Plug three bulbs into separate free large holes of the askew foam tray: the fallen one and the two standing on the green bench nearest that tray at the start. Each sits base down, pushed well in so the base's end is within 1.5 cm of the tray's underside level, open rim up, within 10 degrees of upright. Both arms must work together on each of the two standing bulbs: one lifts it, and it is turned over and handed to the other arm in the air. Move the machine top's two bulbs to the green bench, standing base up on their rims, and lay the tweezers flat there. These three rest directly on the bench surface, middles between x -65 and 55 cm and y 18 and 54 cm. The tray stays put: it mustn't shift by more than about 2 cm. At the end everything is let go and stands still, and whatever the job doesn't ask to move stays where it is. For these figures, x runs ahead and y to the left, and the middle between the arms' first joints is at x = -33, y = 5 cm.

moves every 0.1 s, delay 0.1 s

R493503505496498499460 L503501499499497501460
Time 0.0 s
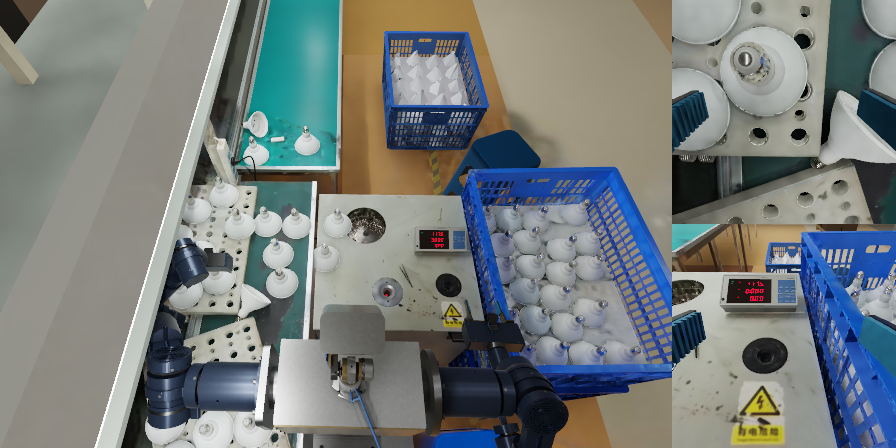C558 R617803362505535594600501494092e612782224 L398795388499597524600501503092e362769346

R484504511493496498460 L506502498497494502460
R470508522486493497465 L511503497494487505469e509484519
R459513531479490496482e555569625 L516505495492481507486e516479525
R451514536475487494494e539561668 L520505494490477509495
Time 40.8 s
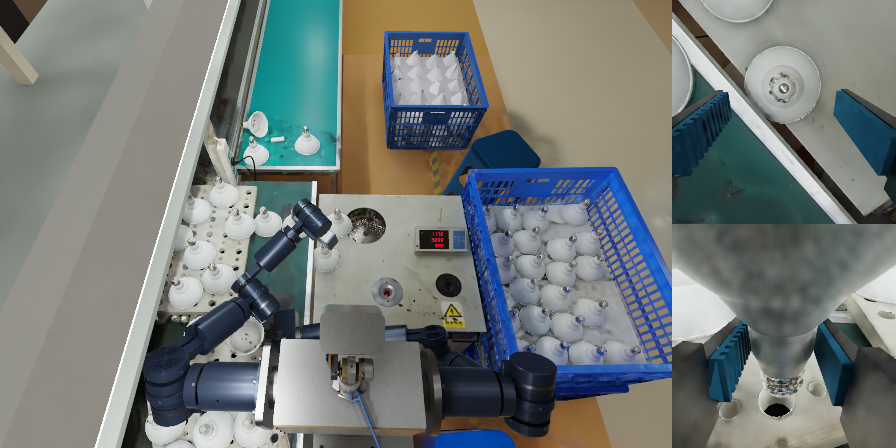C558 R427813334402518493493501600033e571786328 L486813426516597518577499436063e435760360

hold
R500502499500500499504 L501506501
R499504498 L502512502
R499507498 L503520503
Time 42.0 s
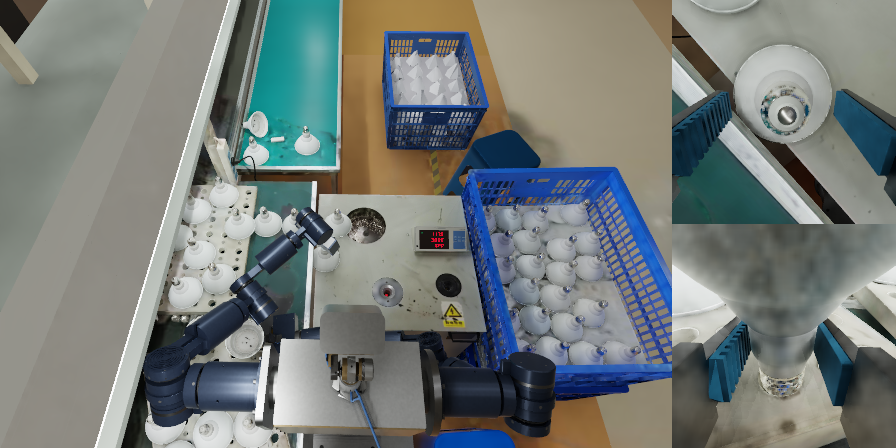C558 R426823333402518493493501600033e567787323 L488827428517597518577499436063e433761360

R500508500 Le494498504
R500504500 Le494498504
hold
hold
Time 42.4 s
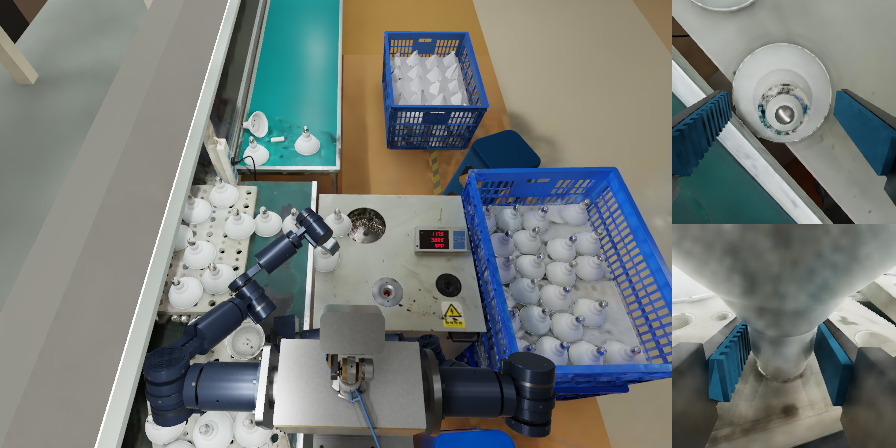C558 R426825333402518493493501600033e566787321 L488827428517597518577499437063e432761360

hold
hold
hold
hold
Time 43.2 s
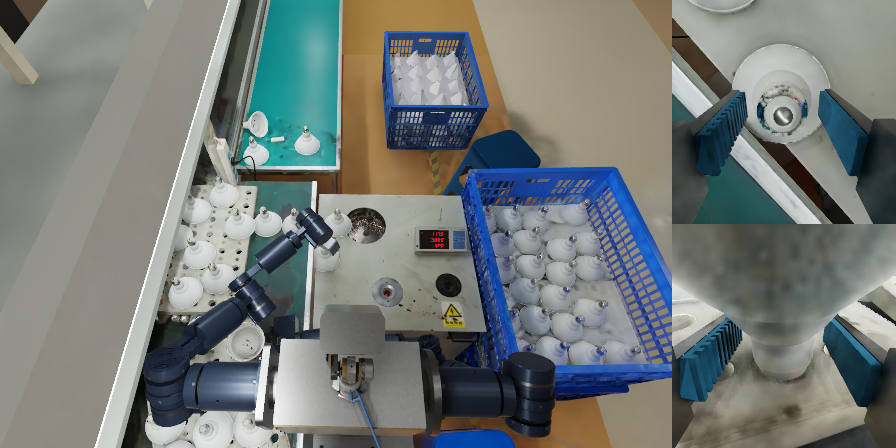C558 R426824333402518493493501600061e566787321 L488828428517597518577499436027e432761360

L500501500500500500473
L500500500500500500475
L499500500500500500476
L500500500500500500476
R504499501 L504499500
R508498501 L507498500
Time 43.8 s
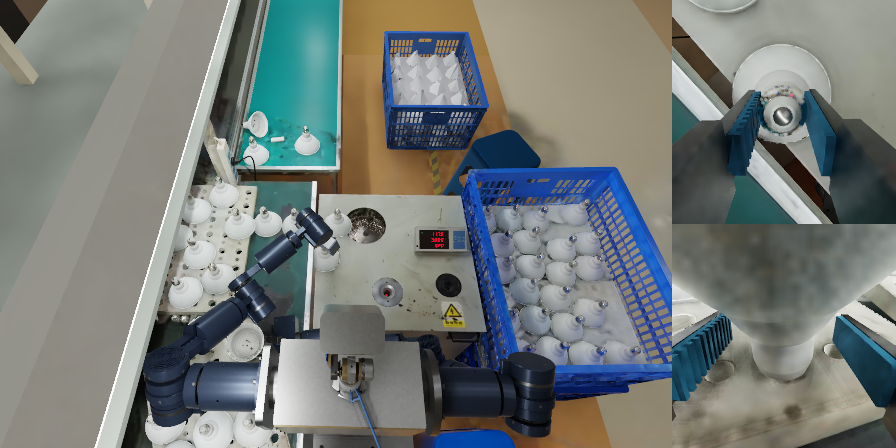C558 R426824331402518492492501600060e568788322 L488827428516597518577499436026e433760360

R516497502 L513493500
R524497503 L518489501
R529496505 L514476501
R531495505 L509464501
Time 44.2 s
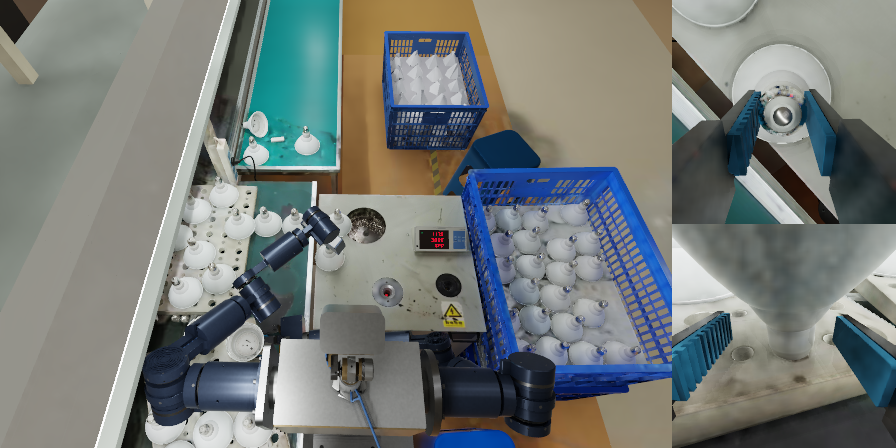C558 R435822332402518492492502600060e578791326 L494822428516597518577499436026e436754361

R530491505 L500459500501498500490e493481508
R528487505 L491456498501497500490e485486509
R524484504 L470469496500493500490
R520482504 L454482494500489500490
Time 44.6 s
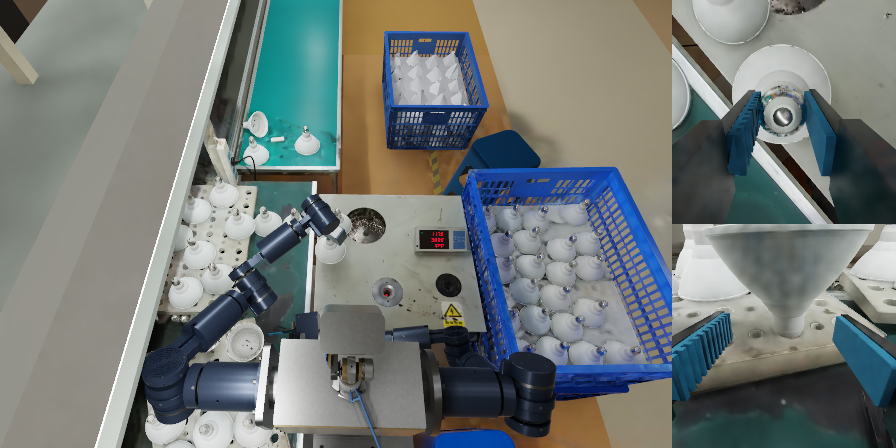C558 R447816333402518492493501600060e591792331 L490804427516597520581499441026e431751364

R513486502 L443496492499487501490
R508492502 L441503491500485501490
R504496501 L444507491500486500490
L449509492500488500490
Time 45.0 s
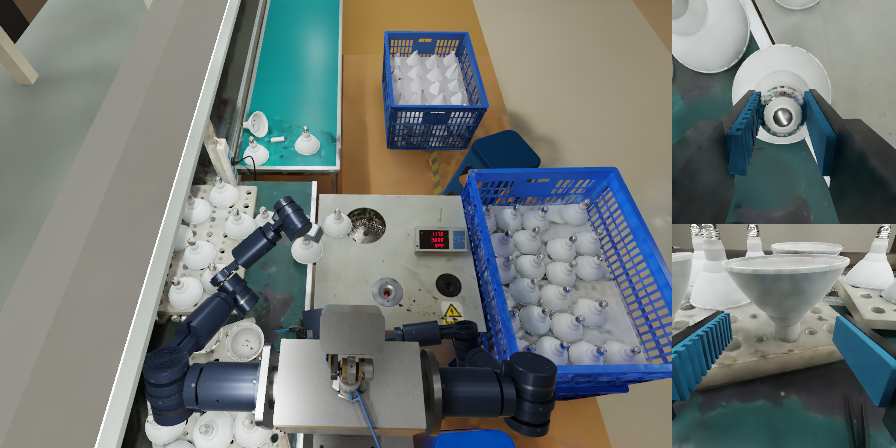C558 R451812334402518493493501600060e596791333 L466804424511597523592499460026e416762364

L463512494500491501490
L475514496500494500490
L487513498500497500490
L496513499
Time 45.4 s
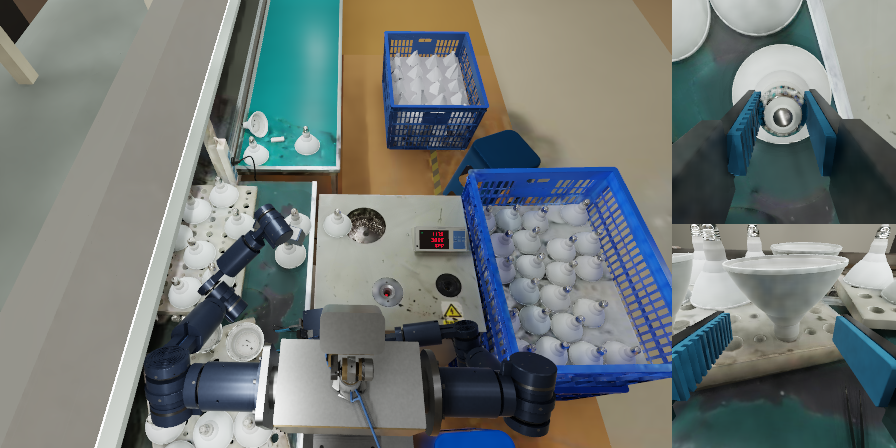C558 R451812334402518493493501600060e596791334 L453809423508597524595499470026e407769361

L499509500
L500504500
hold
hold
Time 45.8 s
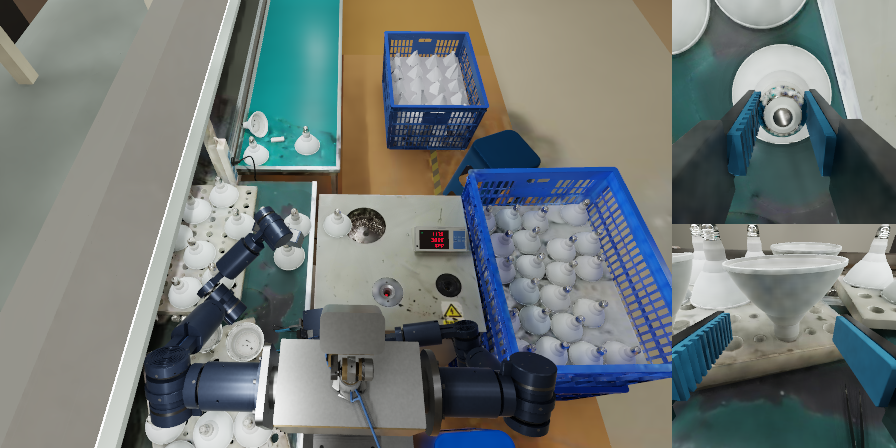C558 R451812334402518493493501600060e597791334 L453811423509597524595499470026e407771360

hold
hold
L500500500500500500538
L499500500500500500538
L500500500500500500526
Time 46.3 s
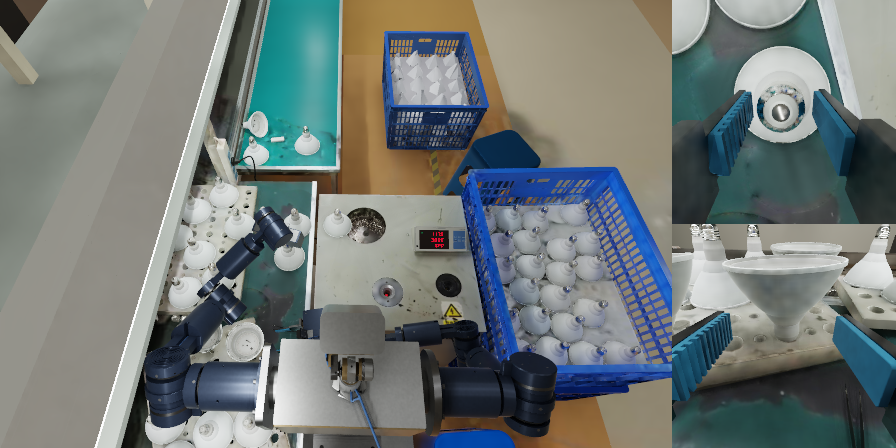C558 R451812334402518493493501600060e597791334 L453811423508597524595499470059e407771360

hold
hold
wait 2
L499494499
L499487498
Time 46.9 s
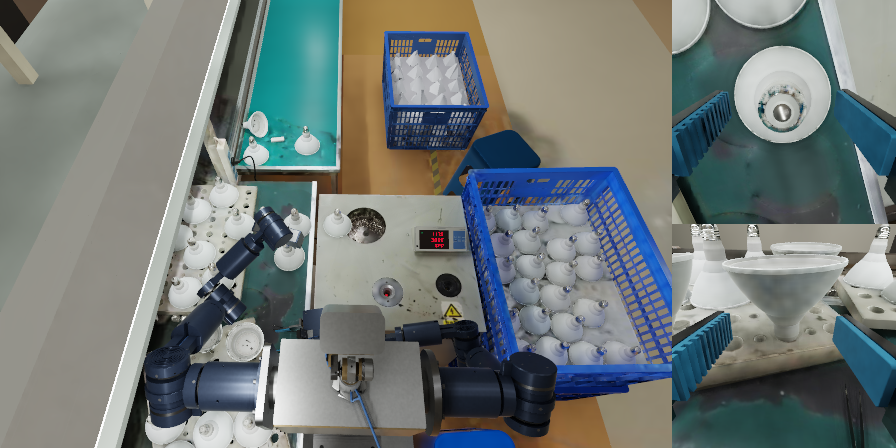C558 R451812334402518493493501600060e597791334 L453811423508597524595499469063e407770361

L501476499
L502467499501500499500
L513474511507500498500
L524484523511499497500
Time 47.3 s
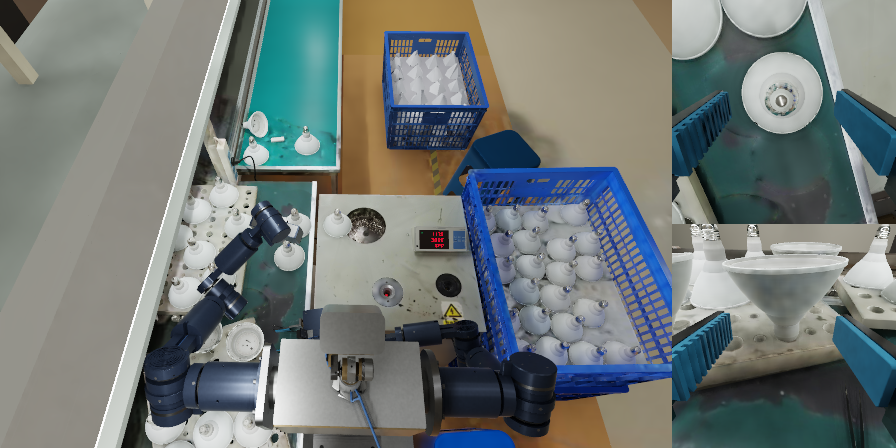C558 R451812334402518493493501600060e597791334 L455799424510595528595499470063e409767362

L534495534516499495500
L541503543520500494500
L544508544520500494500
L544508543520499494500
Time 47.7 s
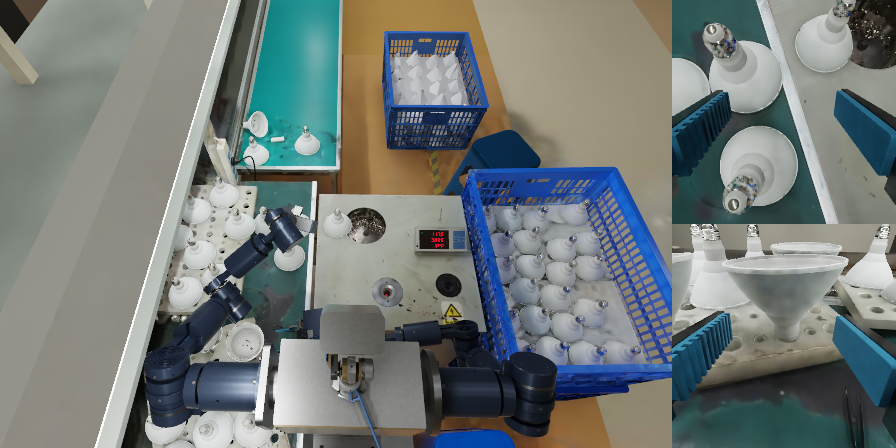C558 R451812334402518493493501600060e597791334 L473799441518583553596499471063e414769361

L543513541519500495500
L541519541518500495500
L539522538518500495500
L538522536517500496500
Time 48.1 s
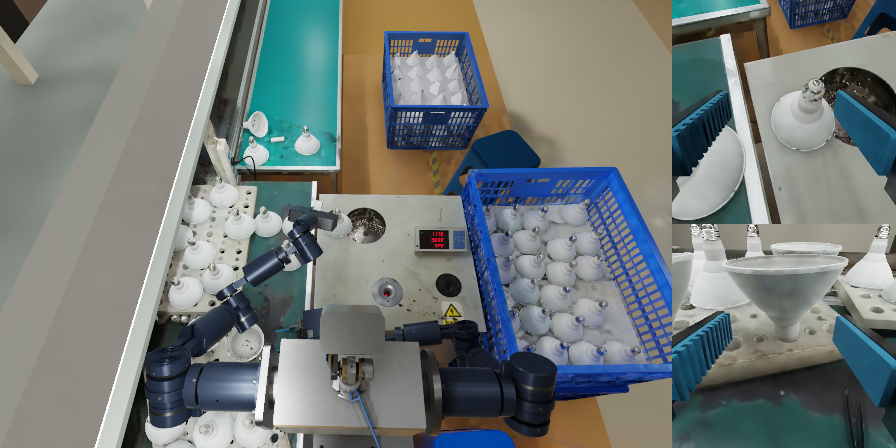C558 R451812334402518493493501600060e597791334 L491806459523562575596498472063e422773357

L528516525512500497500
L518509515508501498500
L508505507504501499500
L503501501
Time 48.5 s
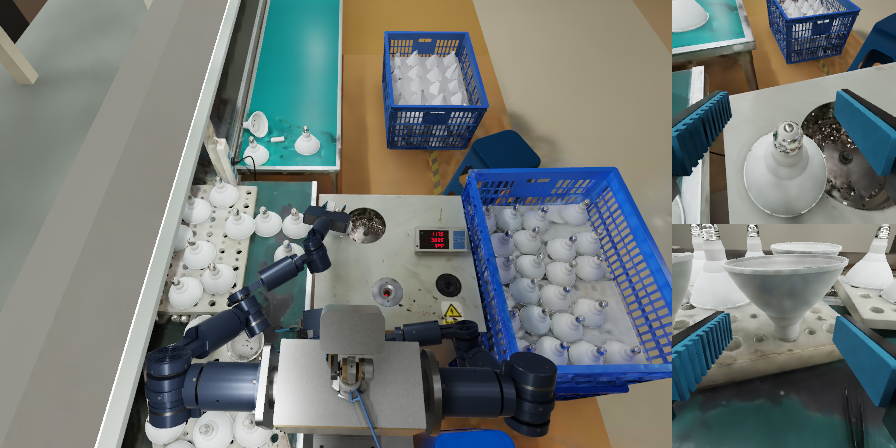C558 R451812334402518493493501600060e597791334 L499812466526551582596498471063e429774355

hold
hold
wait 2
L501510501
L501519503
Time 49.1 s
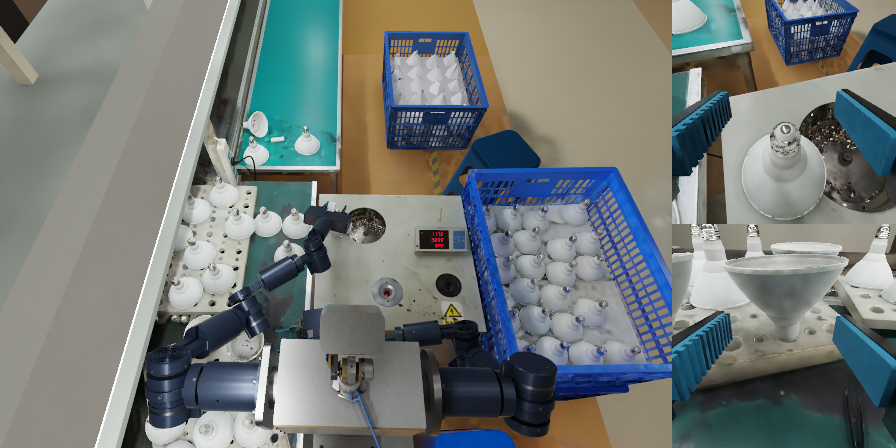C558 R451812334402518493493501600060e597791334 L500814467526551582596498471063e430774354

L501524504
L502527504500500501500
L503520503
L502512502
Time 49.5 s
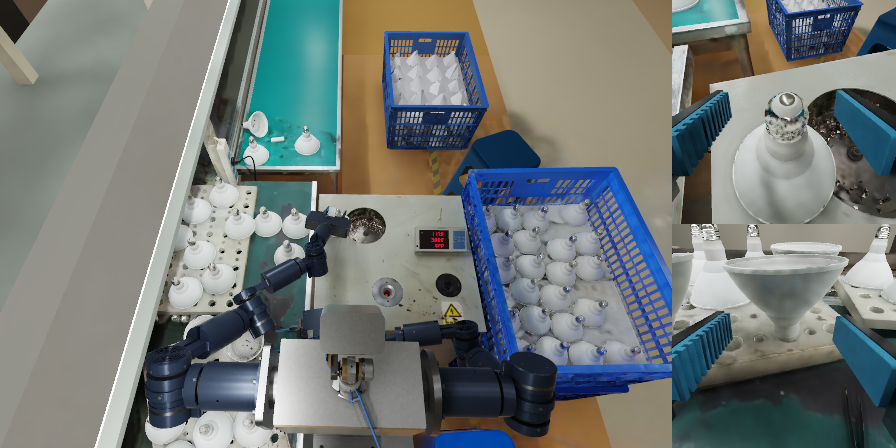C558 R451812334402518493493501600060e597791334 L500825468525552582596499471063e434772354

L500506501
hold
hold
hold
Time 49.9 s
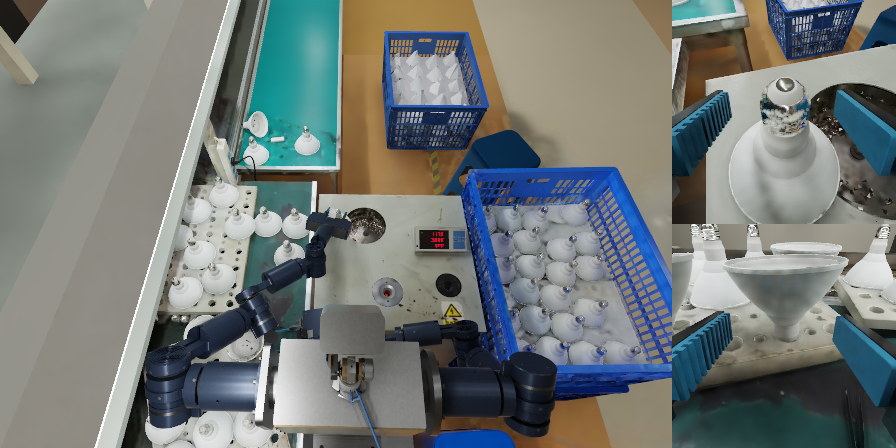C558 R451812334402518493493501600060e597791334 L500826468525551582596499471063e435771354

hold
L500499500500500500460
L500499500500500500460
L500501500500499500460
L500500500500500500473
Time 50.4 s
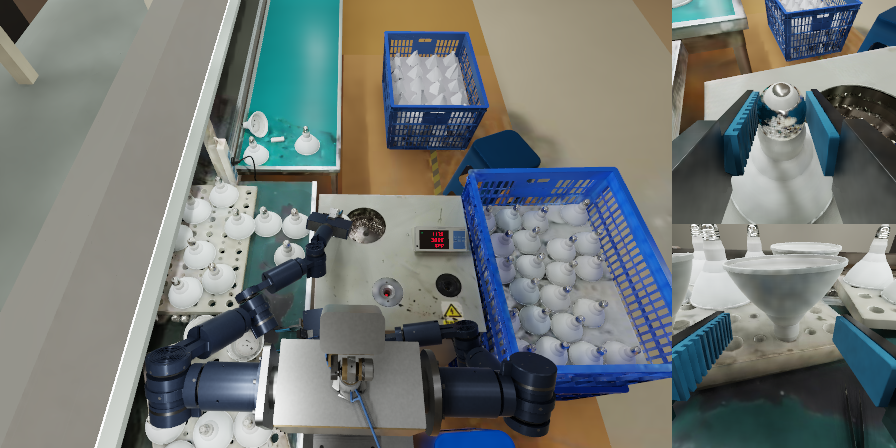C558 R451812334402518493493501600060e597791334 L501826468525551582596499471026e435771354

L500500500500500500476
L500500500500499500476
L501499500500500500476
L500492500
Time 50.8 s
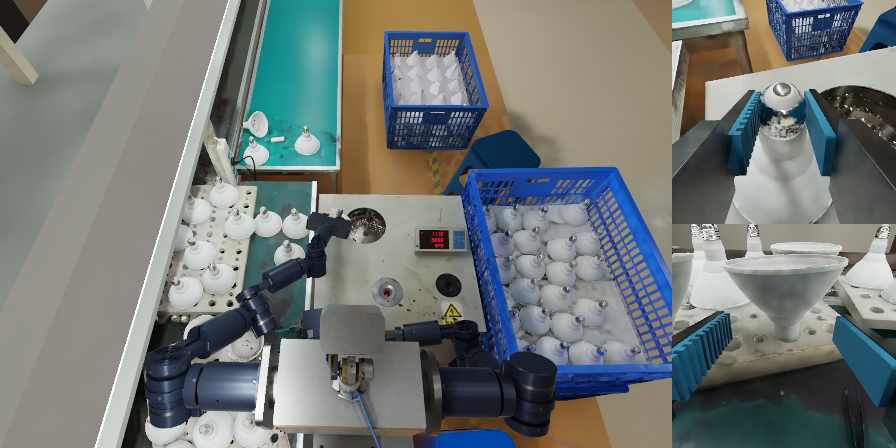C558 R451812334402518493493501600060e597791334 L501826468525551582596499471026e435771354

L500483500
L499468500
L498456501
L489452505
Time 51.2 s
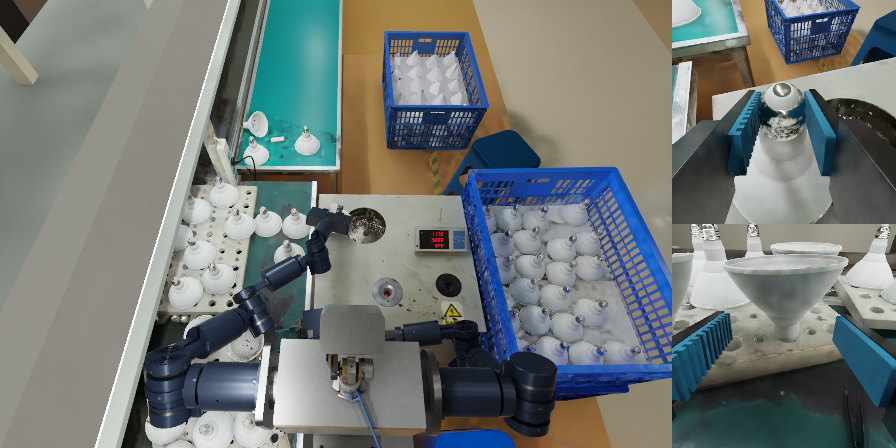C558 R451812334402518493493501600060e597791334 L501812468526551582596499471026e432771356

L481450509
L468458514500498500490
L459465518
L450480523500497500490
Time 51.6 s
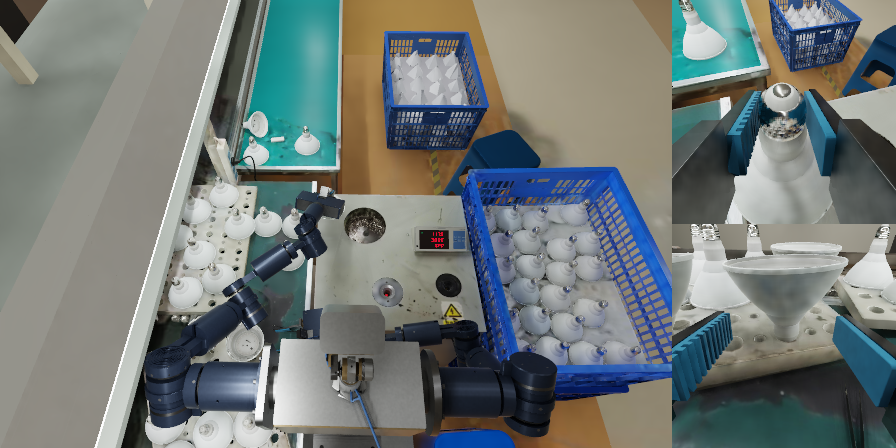C558 R451812334402518493493501600060e597791334 L488794474524551582596499472026e423768360

L444492526500497499490
L446503524500498500490
L451510522500497500490
L460520518
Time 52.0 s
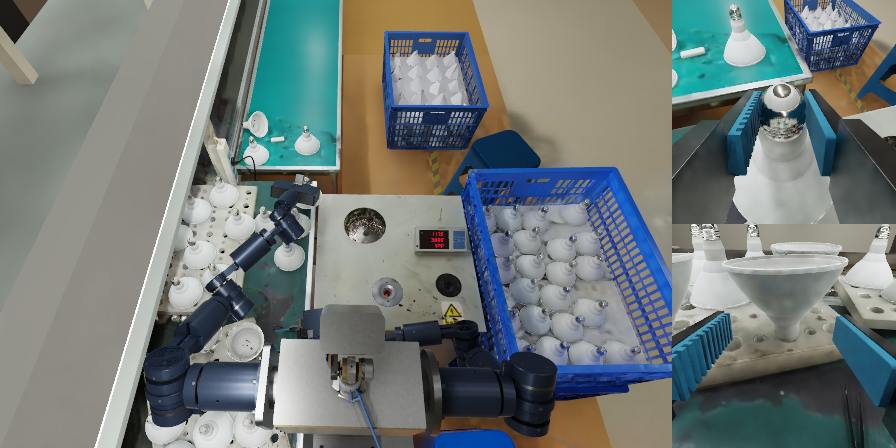C558 R451812334402518493493501600060e597791334 L466794485521551583597499476026e412766363

L468527514
L477528510
L483527507500499500490
L491521504
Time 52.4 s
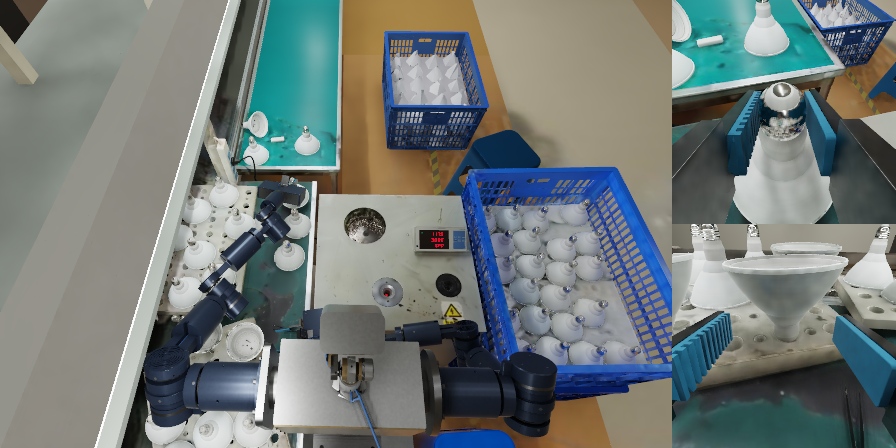C558 R451812334402518493493501600060e597791334 L454806491520551584597499477026e409766363

L498515501
L500509500
L500505500
L500502500
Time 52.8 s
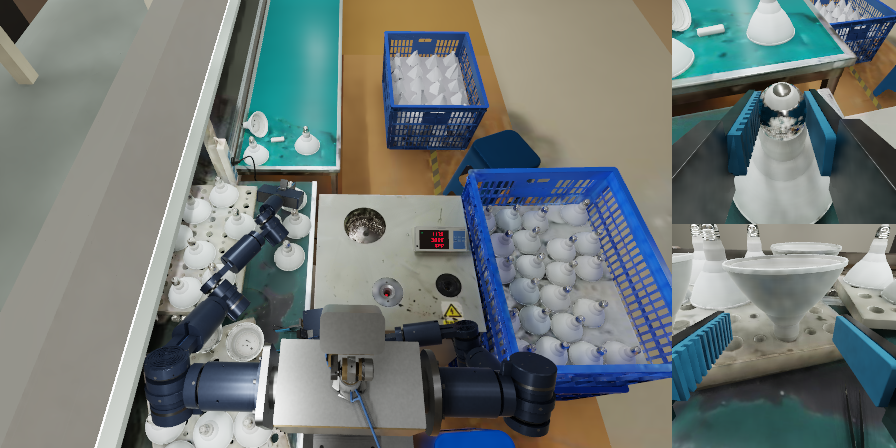C558 R451812334402518493493501600060e597791334 L454810491520551584597500477026e410767362

hold
hold
hold
L500501500500499500538
L500500500500500500538
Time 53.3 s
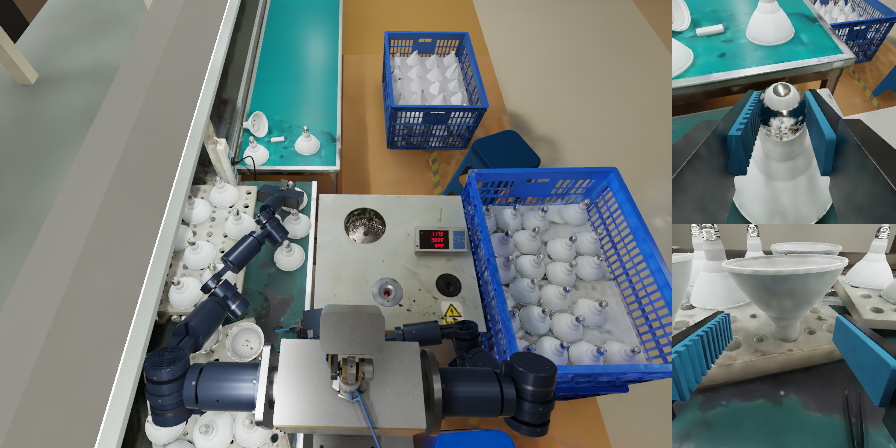C558 R451812334402518493493501600060e597791334 L454810491520551584597499477036e410767362

L501500500500500500526
hold
hold
hold
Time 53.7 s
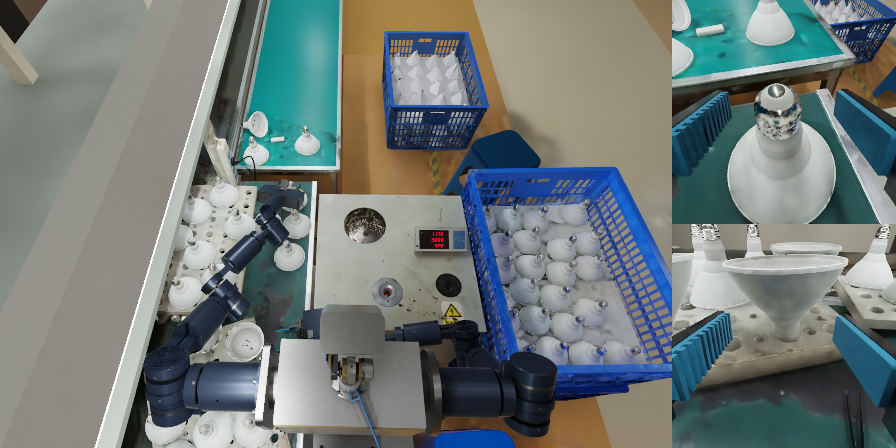C558 R451812334402518493493501600060e597791334 L454810491520551584597499477063e410767362

hold
L499493496
L498487493
L496477487
L495467481
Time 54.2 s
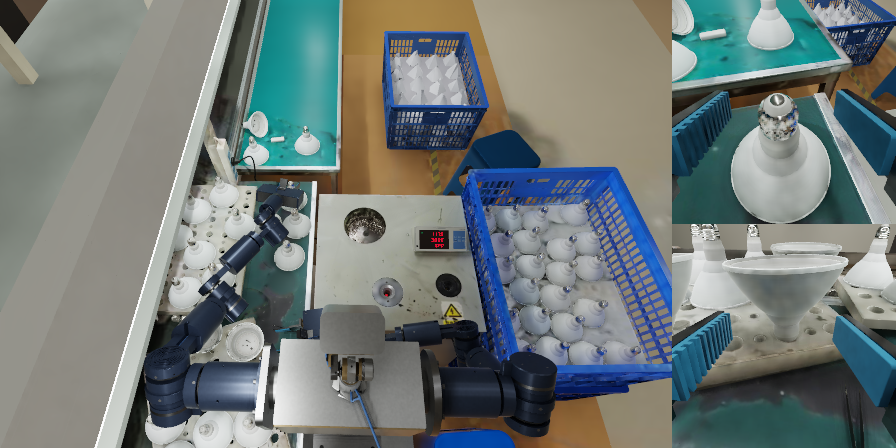C558 R451812334402518493493501600060e597791334 L453803488520551584597499478063e406769361

L494465480
L495465480
L496475485
L497484490
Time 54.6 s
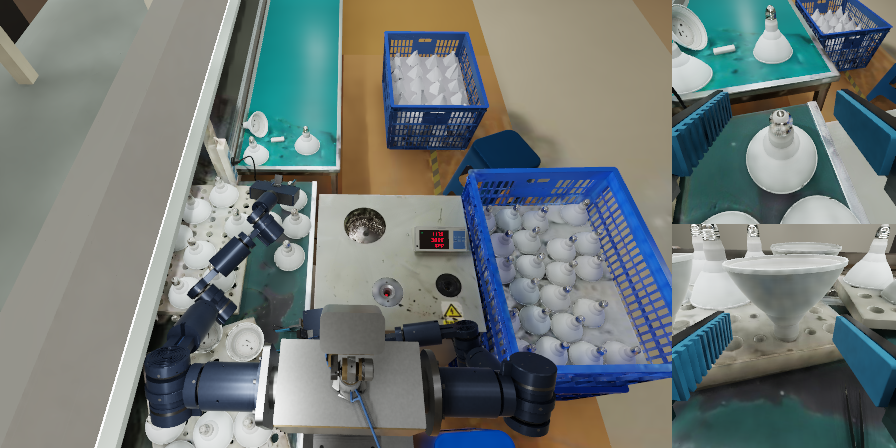C558 R451812334402518493493501600060e597791334 L451789480520551584598498478063e399770360

L499492495
hold
hold
hold
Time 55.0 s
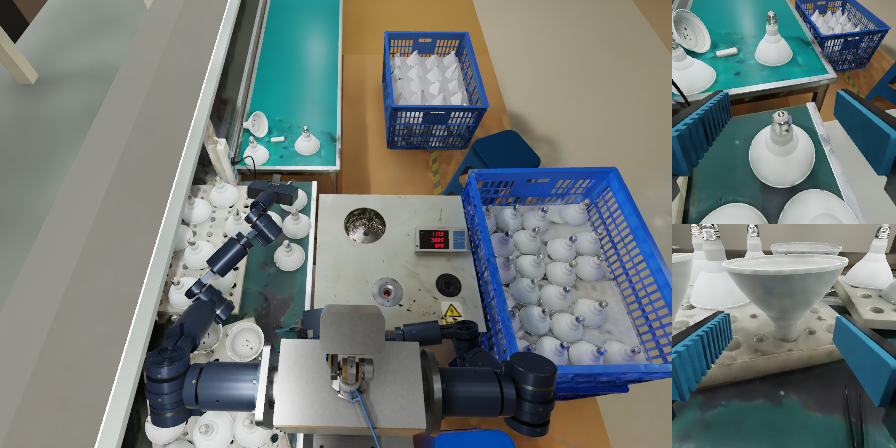C558 R451812334402518493493501600060e597791334 L451787479520551584598498478063e398770360

hold
hold
hold
hold
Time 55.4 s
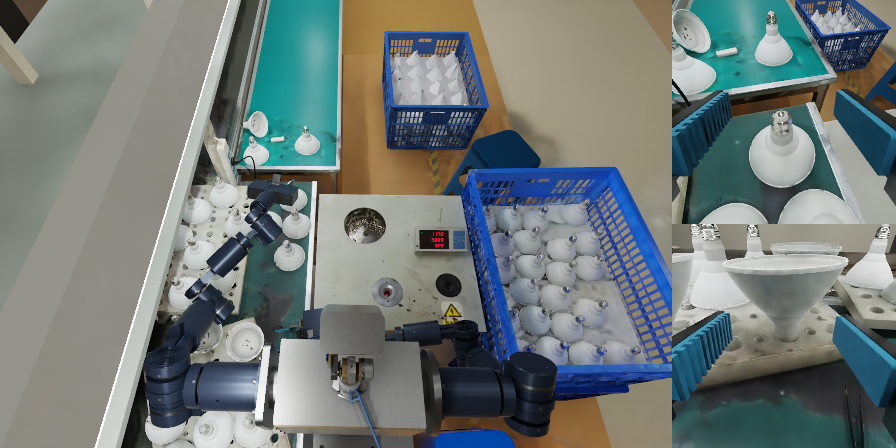C558 R451812334402518493493501600060e597791334 L451787479520551584598498478063e398770360

hold
hold
hold
hold
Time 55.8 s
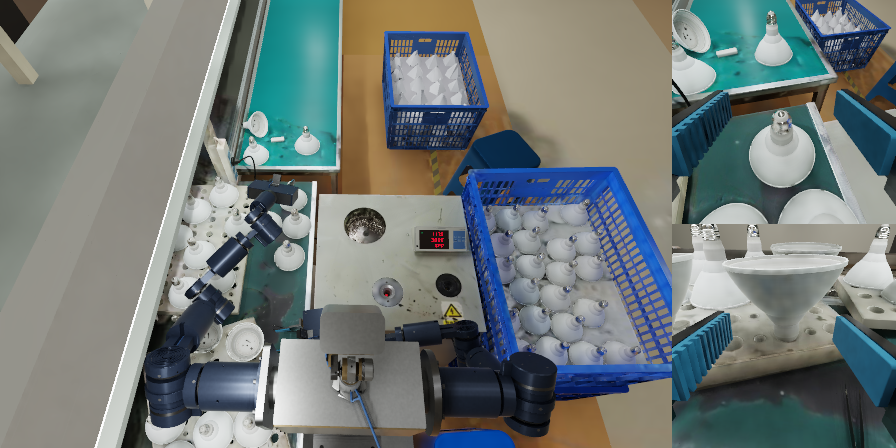C558 R451812334402518493493501600060e597791334 L451787479520551584598498478063e398770360

hold
hold
hold
hold
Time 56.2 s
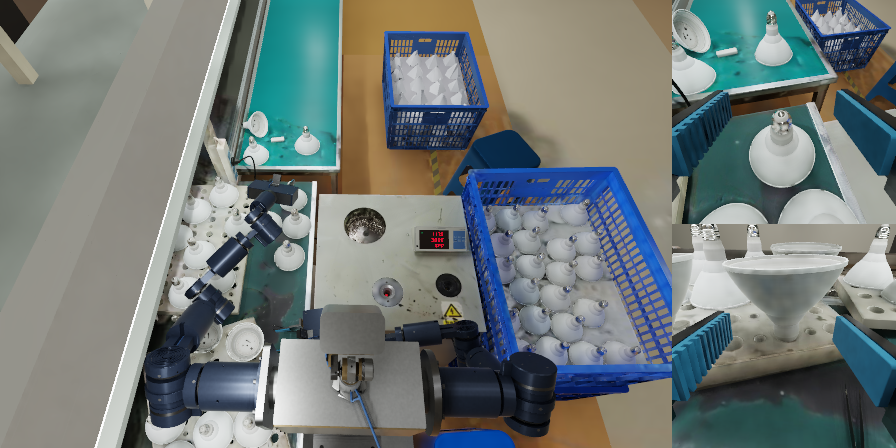C558 R451812334402518493493501600060e597791334 L451787479520551584598498478063e398770360

done
